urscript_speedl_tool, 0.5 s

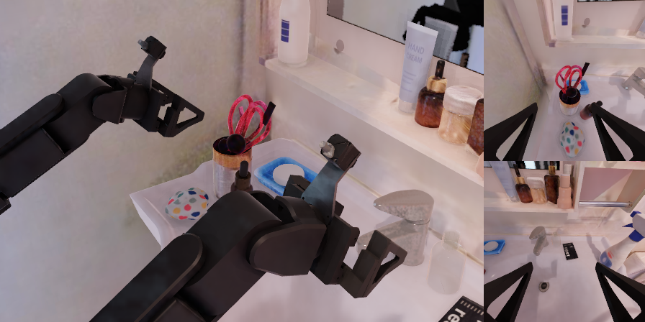R 138 404 506, 78 39 48, 53 -3 -85, 99. L -100 427 879, 72 37 58, 62 2 -78, 84. Camera 636, 0 52 85, 100 0 0

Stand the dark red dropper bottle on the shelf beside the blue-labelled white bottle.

speedl(in_tool([0.000, 0.000, 0.000, 0.00, 0.00, 0.00]), a=5) # right
rq_move(2) # right
speedl(in_tool([-0.088, 0.065, 0.036, 0.11, -0.12, -0.06]), a=5) # left
rq_move(86) # left
